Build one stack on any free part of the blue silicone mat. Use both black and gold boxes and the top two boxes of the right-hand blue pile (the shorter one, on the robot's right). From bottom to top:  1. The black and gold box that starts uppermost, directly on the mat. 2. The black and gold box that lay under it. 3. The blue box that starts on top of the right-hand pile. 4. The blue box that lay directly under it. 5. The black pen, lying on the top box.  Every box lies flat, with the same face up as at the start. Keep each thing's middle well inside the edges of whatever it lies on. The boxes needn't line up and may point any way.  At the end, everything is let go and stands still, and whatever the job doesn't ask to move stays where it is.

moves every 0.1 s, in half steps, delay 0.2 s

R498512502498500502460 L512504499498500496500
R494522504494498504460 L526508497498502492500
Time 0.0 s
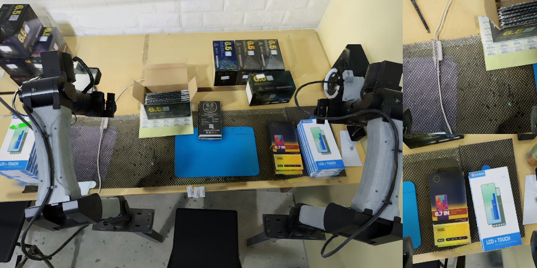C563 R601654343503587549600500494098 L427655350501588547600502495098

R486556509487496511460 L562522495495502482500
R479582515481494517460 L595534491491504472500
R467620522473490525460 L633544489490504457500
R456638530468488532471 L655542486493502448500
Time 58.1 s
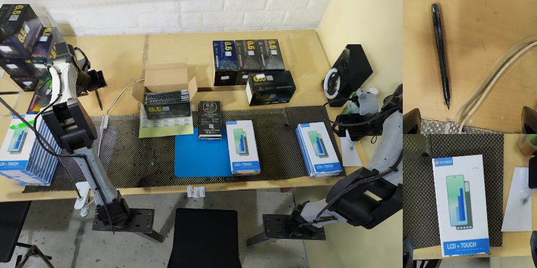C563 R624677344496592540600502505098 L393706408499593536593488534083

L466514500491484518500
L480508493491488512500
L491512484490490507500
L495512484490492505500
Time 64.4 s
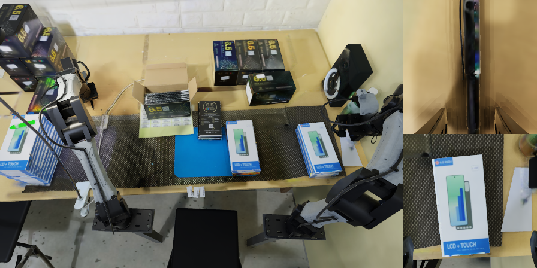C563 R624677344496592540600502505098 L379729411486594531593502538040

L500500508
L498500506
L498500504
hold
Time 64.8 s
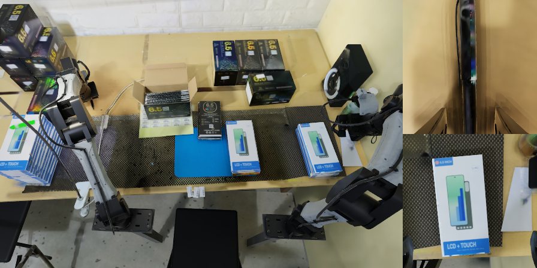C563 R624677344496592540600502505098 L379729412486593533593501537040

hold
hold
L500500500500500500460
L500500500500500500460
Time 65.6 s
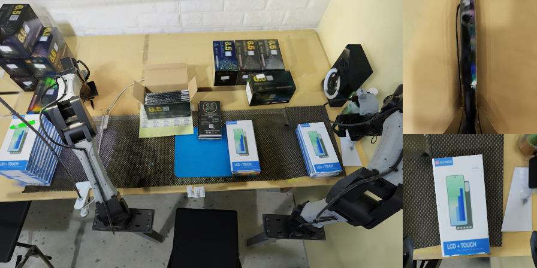C563 R624677344496592540600502505098 L378729413486593533593501537010

L500500496
hold
L500490496
L500480496
L504448494
L506416494
L523388481502502500491
L542374464
L577368432502508500491
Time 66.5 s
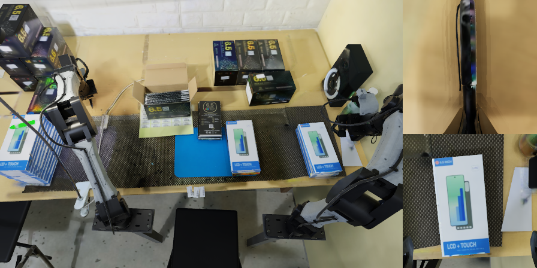C563 R624677344496592540600502505098 L379723411487594531593501537010

L606350415506510502491
L625338408512512505491
L625340412514512505491
L621354406512510505491
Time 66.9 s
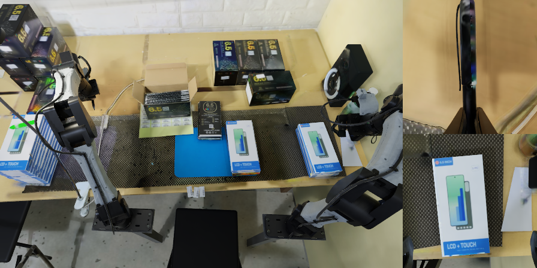C563 R624677344496592540600502505098 L393711399490595528595500532010

L617370400510510504491
L620382388506508502491
L620386384504508502491
L624396386504506504491
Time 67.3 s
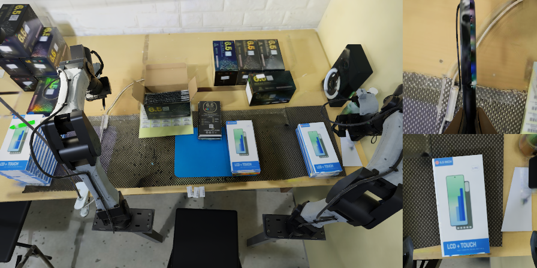C563 R624677344496592540600502505098 L414692387493594534597499523010

L628410384502504506491
L634434385500502506491
L634450389500500506491
L633470398500498506491
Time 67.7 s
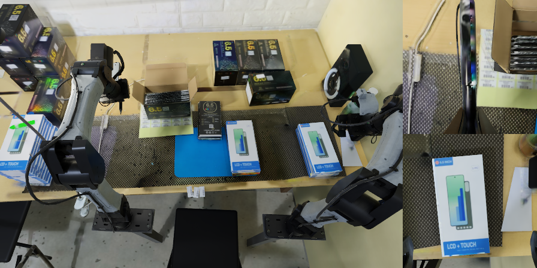C563 R624677344496592540600502505098 L439678373498593536599497512010

L631482410502494508491
L630500424504492508491
L627512438506490506491
L624530456508488506491
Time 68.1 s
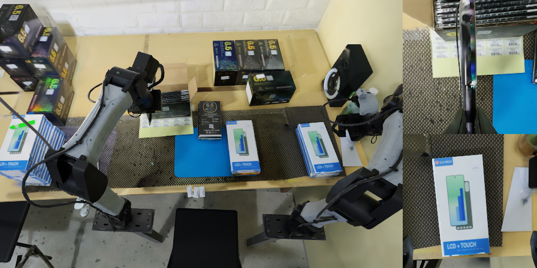C563 R624677344496592540600502505098 L472677357502594533600498501010

L628546470508488506491
L633544483512488505491
L643534493516490499491
L650522501520492495491
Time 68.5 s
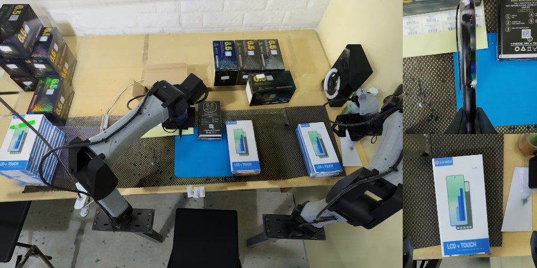C563 R624677344496592540600502505098 L493687349497596527600503498010

L654522502522494493491
L652524500520494495491
L650526497518496495491
L630524498516496495491
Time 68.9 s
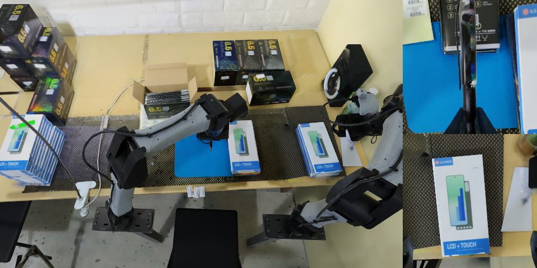C563 R624677344496592540600502505098 L520697345499596529600503495010

L608522497516496499491
L566528499514494503491
L538538502512494505491
L506538504512494507491
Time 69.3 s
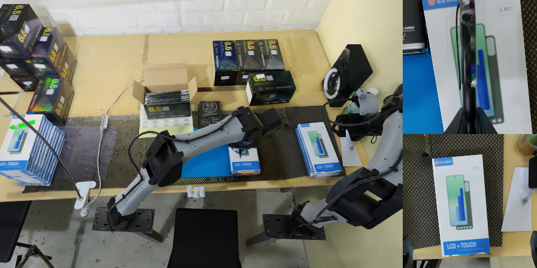C563 R624677344496592540600502505098 L544706343504595532600498493010

L497530514512494503491
L495520516514494501491
L497514516514496499491
L497500514514496499491
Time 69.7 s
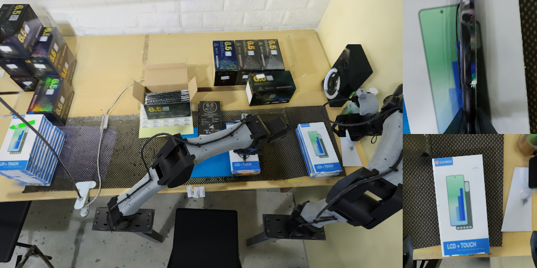C563 R624677344496592540600502505098 L545715342500595531600502494010

L495494514512496499491
L495490512510496498491
L495490512510496498491
L495490512510496498491
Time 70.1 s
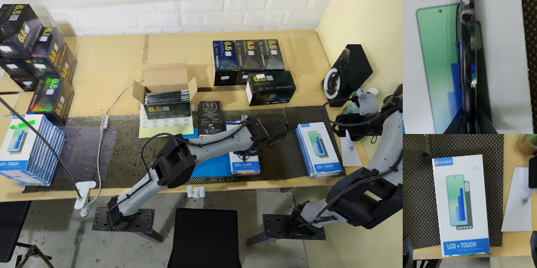C563 R624677344496592540600502505098 L545715342500595532600502494010

L495490512510496498491
L495490514510496498491
L495490512510496498491
L495490512508496498491
L498490510506498498491
L500490506
L500490506
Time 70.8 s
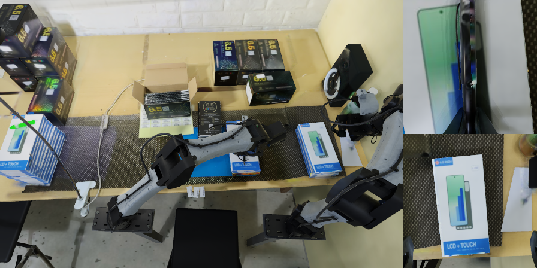C563 R624677344496592540600502505098 L545715342500594535600502494010

L498492506
L498492504
L498492504
L498494502
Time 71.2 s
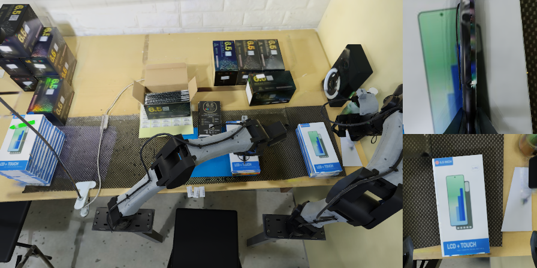C563 R624677344496592540600502505098 L545715343501593536600501495010

L498494502
L498494502
L498494502
L498494502
L498494502
L498496502
L498496500
L498496500
L498496500
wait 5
L502498500500500500530
L502498500500500500530
L502498500500500500522
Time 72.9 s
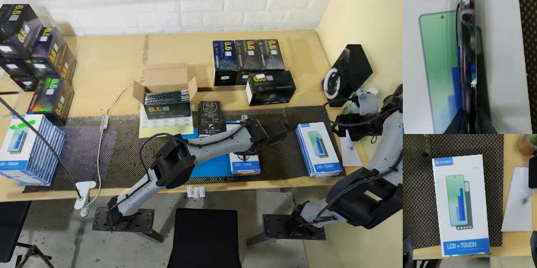C563 R624677344496592540600502505098 L545714343501593536600501495027

L504498496
L504498496
L504500496
L502502496
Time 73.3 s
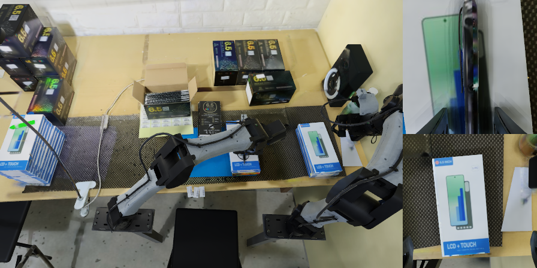C563 R624677344496592540600502505098 L545714344501593537600501495038

L500504494
L500492494
L498480496
L494450498
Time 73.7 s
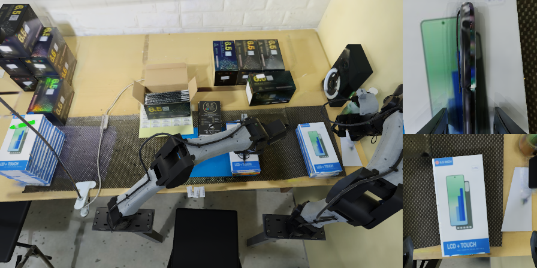C563 R624677344496592540600502505098 L545713344501593537600500495038

L486434495
L455424486
L425424478496500508500
L407432473496500510500
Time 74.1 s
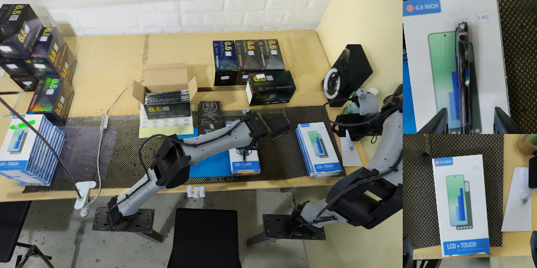C563 R624677344496592540600502505098 L546702344505592538600497495038

L411428480498500506500
L432448489
L448474491498502506500
L468500494496504508500
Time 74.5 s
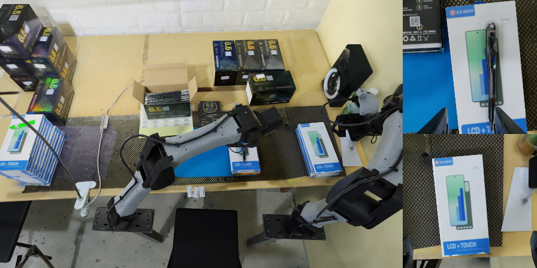C563 R624677344496592540600502505098 L534689341504592538600497497038

L476512495496504510500
L484510495496504508500
L484510497498504506500
L486510497498504506500
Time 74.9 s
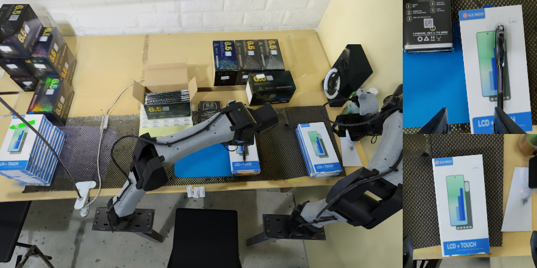C563 R624677344496592540600502505098 L532688341502593538600499496038

L488508497498502504500
L494500500
L496496500
L498496500
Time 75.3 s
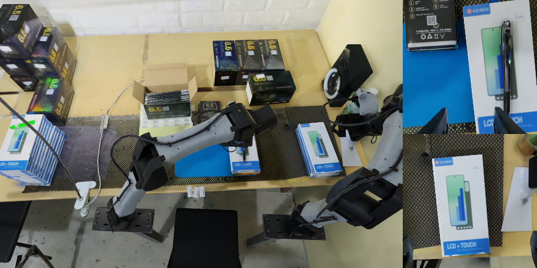C563 R624677344496592540600502505098 L531690340500593537600501496038

hold
hold
hold
hold
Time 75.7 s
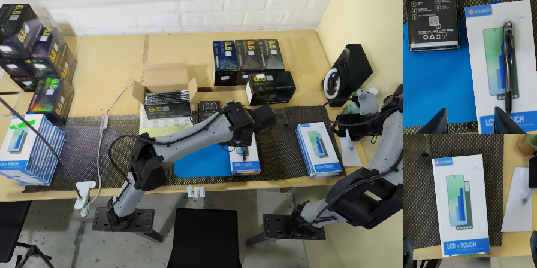C563 R624677344496592540600502505098 L530689340501593537600501495038

hold
hold
hold
hold
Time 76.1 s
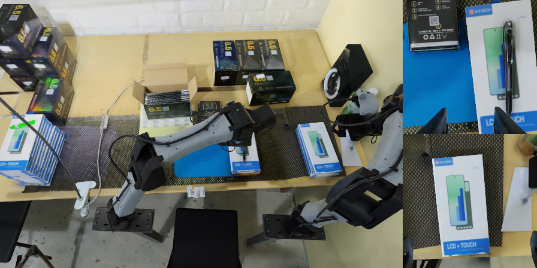C563 R624677344496592540600502505098 L530689340500593537600501495038

hold
hold
hold
hold
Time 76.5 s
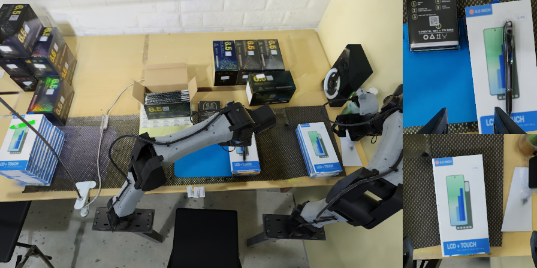C563 R624677344496592540600502505098 L530689340500593537600501495038

hold
hold
hold
hold
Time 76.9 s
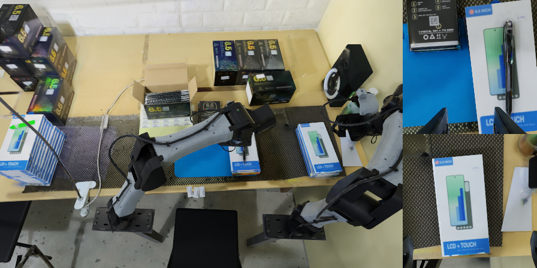C563 R624677344496592540600502505098 L530689340500593537600501495038

done
